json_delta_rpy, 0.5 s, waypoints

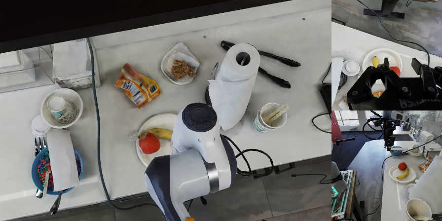R 411 -43 244, -11 11 -99, -6 99 12, 60. Camera 308 51 1199, 27 -12 -95, -43 -90 0

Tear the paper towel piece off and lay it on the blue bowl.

{"arm": {"position": {"x": 131.4, "y": -98.3, "z": -21.3}, "rotation": {"roll": -1.0, "pitch": 11.5, "yaw": 26.5}, "grip": 0.44}}
